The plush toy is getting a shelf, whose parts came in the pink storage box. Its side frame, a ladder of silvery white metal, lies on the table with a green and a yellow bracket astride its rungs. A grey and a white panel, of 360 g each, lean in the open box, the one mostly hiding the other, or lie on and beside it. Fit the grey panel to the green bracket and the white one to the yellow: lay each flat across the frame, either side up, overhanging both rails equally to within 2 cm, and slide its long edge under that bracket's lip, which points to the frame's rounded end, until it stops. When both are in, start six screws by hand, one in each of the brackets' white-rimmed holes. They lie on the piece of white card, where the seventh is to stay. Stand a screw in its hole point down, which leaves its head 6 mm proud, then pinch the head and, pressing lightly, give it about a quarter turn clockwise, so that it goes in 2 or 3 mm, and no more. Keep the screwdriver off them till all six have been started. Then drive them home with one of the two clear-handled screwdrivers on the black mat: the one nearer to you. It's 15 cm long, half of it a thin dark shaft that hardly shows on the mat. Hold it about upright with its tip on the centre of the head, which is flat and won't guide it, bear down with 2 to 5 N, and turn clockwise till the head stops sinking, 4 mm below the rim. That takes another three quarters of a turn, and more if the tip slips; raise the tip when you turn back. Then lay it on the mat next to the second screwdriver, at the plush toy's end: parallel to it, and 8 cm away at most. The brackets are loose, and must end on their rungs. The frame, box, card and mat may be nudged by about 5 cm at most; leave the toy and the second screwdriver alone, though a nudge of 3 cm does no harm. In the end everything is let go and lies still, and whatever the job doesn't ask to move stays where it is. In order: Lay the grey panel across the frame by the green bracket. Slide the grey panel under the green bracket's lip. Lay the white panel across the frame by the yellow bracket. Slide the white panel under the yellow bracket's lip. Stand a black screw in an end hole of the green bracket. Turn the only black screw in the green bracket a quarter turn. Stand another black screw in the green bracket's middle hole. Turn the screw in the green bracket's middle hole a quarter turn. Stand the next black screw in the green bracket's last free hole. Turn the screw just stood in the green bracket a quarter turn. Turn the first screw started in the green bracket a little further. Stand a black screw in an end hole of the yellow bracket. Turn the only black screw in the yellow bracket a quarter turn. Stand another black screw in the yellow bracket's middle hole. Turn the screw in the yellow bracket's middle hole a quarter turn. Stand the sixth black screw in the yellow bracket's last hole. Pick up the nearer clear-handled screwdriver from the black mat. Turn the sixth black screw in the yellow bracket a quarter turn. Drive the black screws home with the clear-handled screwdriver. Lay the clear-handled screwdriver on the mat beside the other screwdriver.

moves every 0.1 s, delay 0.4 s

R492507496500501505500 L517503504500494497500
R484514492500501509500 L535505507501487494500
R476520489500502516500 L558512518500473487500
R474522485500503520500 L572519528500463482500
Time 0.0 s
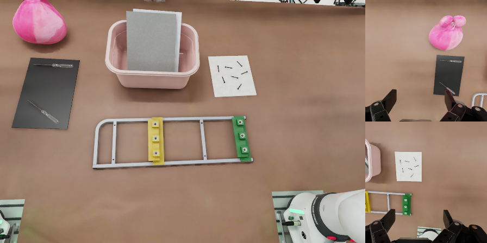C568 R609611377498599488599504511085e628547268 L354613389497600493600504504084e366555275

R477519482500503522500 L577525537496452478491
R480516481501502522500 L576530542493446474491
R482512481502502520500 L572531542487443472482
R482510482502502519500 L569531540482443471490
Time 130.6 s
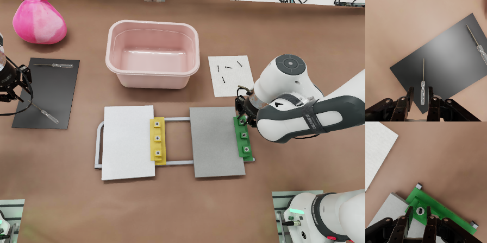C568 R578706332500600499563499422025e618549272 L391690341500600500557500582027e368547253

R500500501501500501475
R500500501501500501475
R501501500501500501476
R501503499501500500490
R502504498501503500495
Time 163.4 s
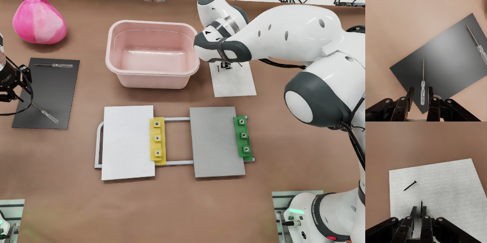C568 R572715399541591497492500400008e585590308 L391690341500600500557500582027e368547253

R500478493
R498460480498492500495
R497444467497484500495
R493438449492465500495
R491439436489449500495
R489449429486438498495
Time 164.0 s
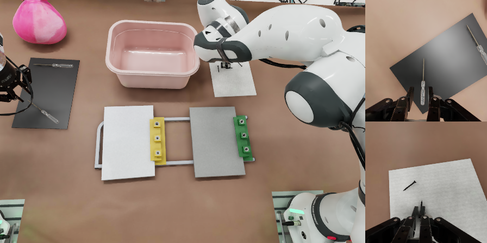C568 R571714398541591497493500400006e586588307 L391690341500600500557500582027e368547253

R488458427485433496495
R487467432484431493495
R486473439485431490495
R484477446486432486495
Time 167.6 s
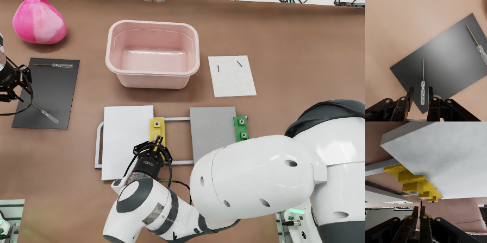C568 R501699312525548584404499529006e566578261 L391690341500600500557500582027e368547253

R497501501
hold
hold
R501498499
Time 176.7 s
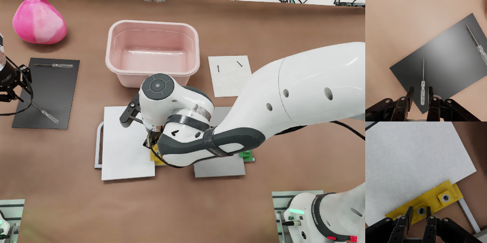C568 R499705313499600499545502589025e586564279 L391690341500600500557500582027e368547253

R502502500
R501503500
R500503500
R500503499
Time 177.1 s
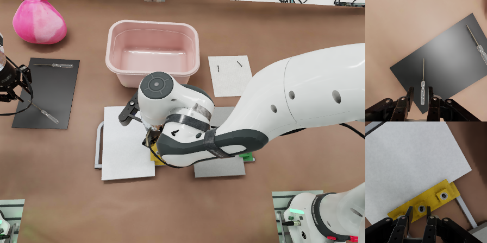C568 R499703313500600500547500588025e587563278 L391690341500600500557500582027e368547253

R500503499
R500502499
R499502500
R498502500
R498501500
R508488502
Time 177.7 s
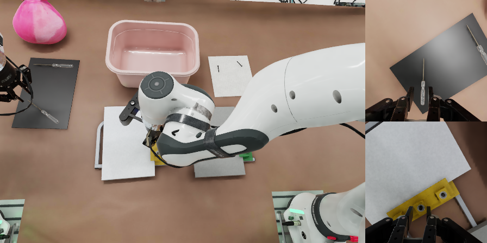C568 R500703313500600500547500588025e587563278 L391690341500600500557500582027e368547253

R519475503
R543464510498505500500
R565456515496509500500
R582457524494513499500
R590462530493516498500
R589471537492519497500
R585479542491521497500
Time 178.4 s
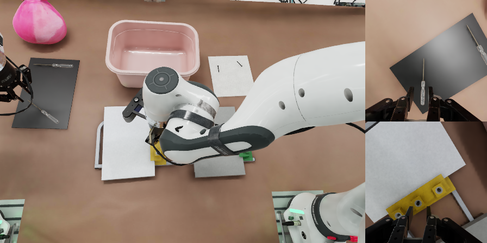C568 R506698315500600497553503585025e592559276 L391690341500600500557500582027e368547253

R575488549490523496500
R568493555489524496500
R557499563488524495500
R547503571488524494500
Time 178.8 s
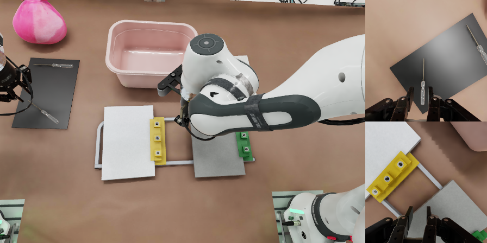C568 R532689327502599488570507571025e605553274 L391690341500600500557500582027e368547253

R534510580488524493500
R525518586488524492500
R515526589488523491500
R509531590489521490500
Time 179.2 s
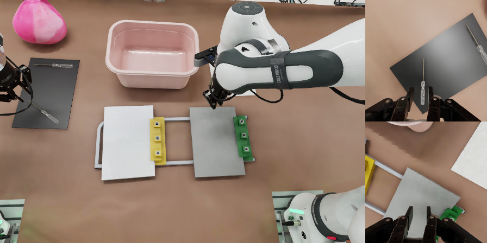C568 R552687341502598478585510551025e610552278 L391690341500600500557500582027e368547253

R502534584491517491500
R497534578492514492500
R494532568494511494500
R492530562496508495500
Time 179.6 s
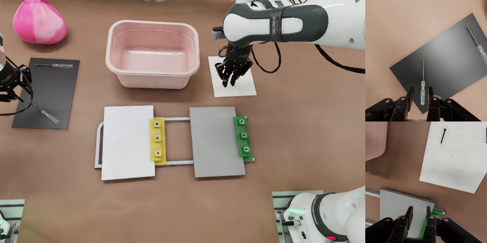C568 R563689363502594467596508528025e607561293 L391690341500600500557500582027e368547253

R493528553497505497500
R494527545499503498500
R496525534
R497523525
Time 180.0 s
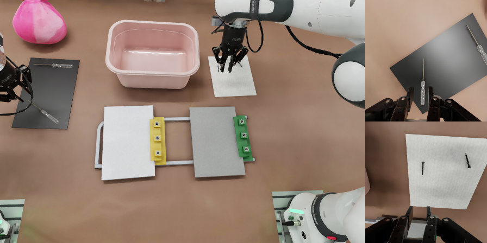C568 R563699384503591459599502513025e601582312 L391690341500600500557500582027e368547253

R499518517
R500512512
R502506510
R502502508
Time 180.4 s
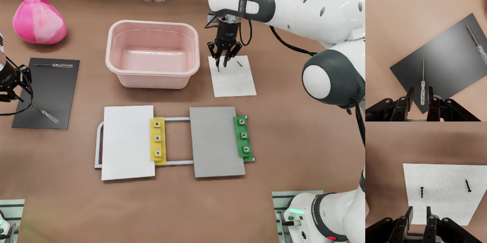C568 R562706393504591458599501511025e599595319 L391690341500600500557500582027e368547253

R503500508
R503500507
R503501507
R504501506
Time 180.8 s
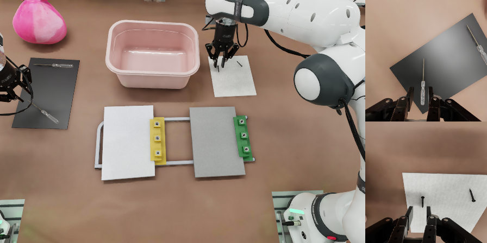C568 R561710395504591458599501512025e598600321 L391690341500600500557500582027e368547253

R503502506
R502502505
R500502503
hold
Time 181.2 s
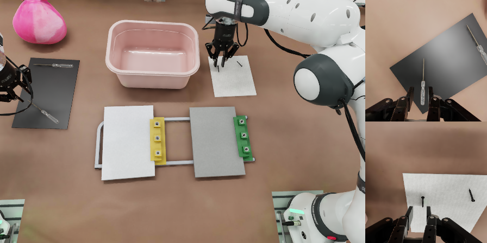C568 R561710395504591458599501511025e598601321 L391690341500600500557500582027e368547253

hold
R499499499
R500498498
R500499499
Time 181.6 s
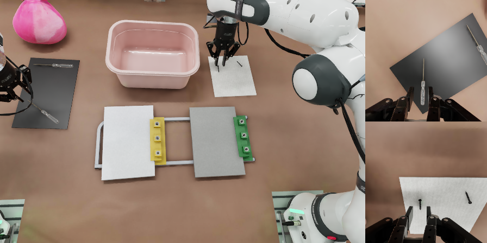C568 R562711397504591458600501510025e599602322 L391690341500600500557500582027e368547253

R501499499
R501499499
R501499499
R501499499
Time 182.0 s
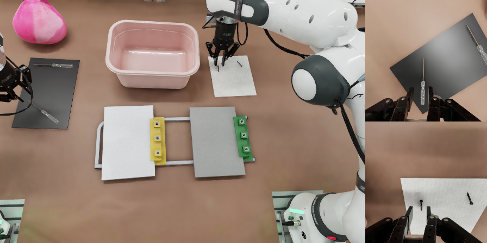C568 R561711397503591458600501510025e599603323 L391690341500600500557500582027e368547253

R501499499
R501502498
R501505498
R501508498
R501511498
R502513499
R502513499
R501512500
R501511501
R500509502
R500509503
R500508503
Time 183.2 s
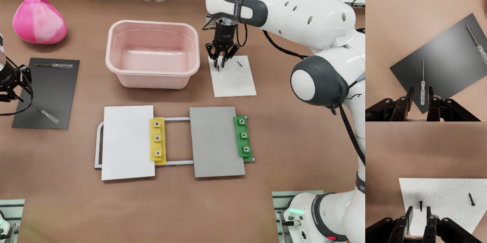C568 R561712396504590457600500510025e599604323 L391690341500600500557500582027e368547253

R500507503
R500507503
R500506503
R500506502
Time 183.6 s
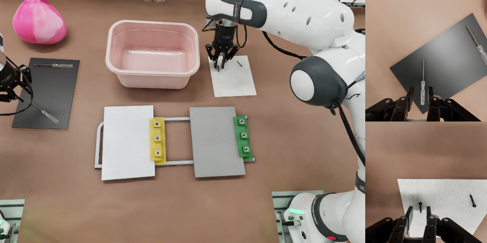C568 R562714396504590457600500510025e599604323 L391690341500600500557500582027e368547253

R500504501
R501502500
hold
hold
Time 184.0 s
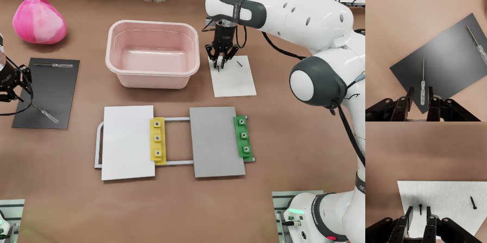C568 R561714396504590457600501510025e599605323 L391690341500600500557500582027e368547253

hold
R501500500500499500475
R501500500500499500475
R501500500500499500475
R502501500500499500490
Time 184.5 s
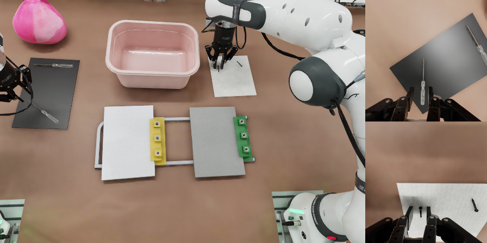C568 R561715397503591458600501510025e599605323 L391690341500600500557500582027e368547253

R502501500500499500495
R501500500500499500495
R501489497500499500495
R502478495
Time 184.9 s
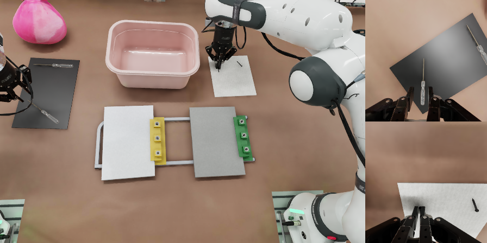C568 R561715397503591458600501510005e599605323 L391690341500600500557500582027e368547253

R502461481499495503495
R502445466498491506495
R499438444495481515495
R497436427494473522495
R493444414494465532495
R490452406494461539495
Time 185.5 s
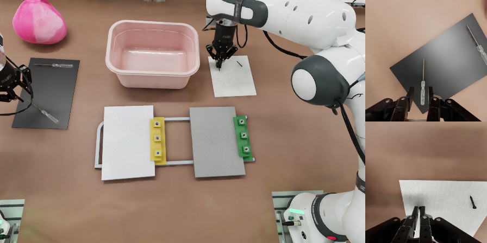C568 R561712396503591458599502512005e599601322 L391690341500600500557500582027e368547253

R484462403495458545495
R480468404496456549495
R473475408500455553495
R468479415503457555495
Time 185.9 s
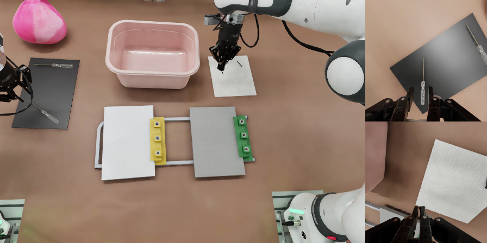C568 R558694376494587451584530545005e605580312 L391690341500600500557500582027e368547253

R476485440503471541495
R471487443506472542495
R465488443508471546495
R470489456506478537495
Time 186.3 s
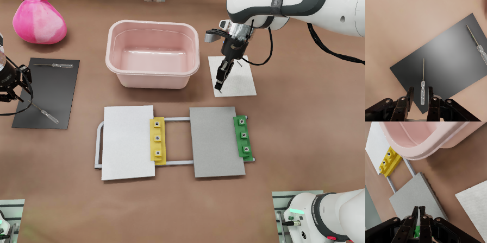C568 R551687352479579442537561570005e612567304 L391690341500600500557500582027e368547253

R464491452508478539495
R455492450511476545495
R443495445513476550495
R437500443514477550495
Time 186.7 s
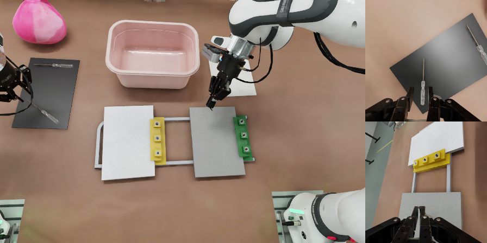C568 R540685332465567435475561576005e615562299 L391690341500600500557500582027e368547253

R435507449512482543495
R433512456510486537495
R438518468505493525495
R443522477501498515495
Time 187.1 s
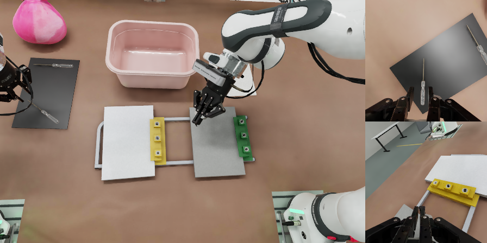C568 R528685318456558432437535570005e615562298 L391690341500600500557500582027e368547253

R454524488499501508495
R462523497498502505495
R472517504497503504495
R480513508497503504495
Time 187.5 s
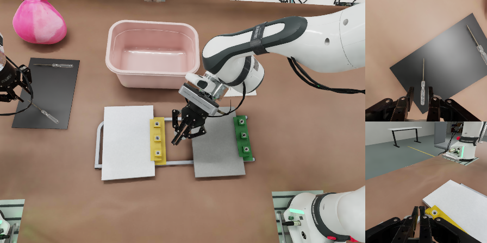C568 R512689302450550429420503559005e612566302 L391690341500600500557500582027e368547253

R485508509498503503495
R488505510499503503495
R489501508499503502495
R490499507499502502495
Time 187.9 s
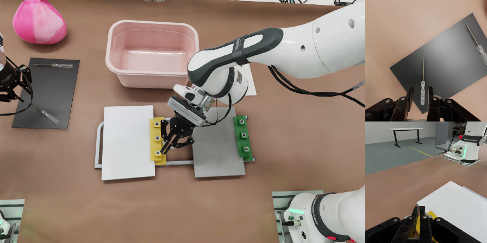C568 R504696298450549429419501558005e607572307 L391690341500600500557500582027e368547253

R490499507499502502495
R490499507499502502495
R491499506499502502495
R493500503
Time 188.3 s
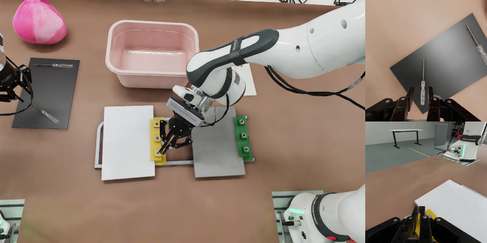C568 R503698298449548429419500559005e607575310 L391690341500600500557500582027e368547253

R496500501
hold
hold
R501498499
